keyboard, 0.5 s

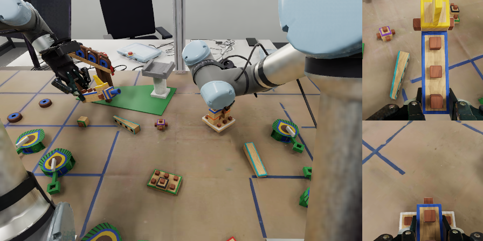R 165 490 634, 42 85 32, 62 -1 -78, 32. L -339 413 596, 52 79 -34, -40 -13 -91, 32. Camera 587, 0 67 75, 100 1 0

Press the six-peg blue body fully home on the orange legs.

R> d1 x32 L> d2 f2 s8 k2 e1 l2 x32
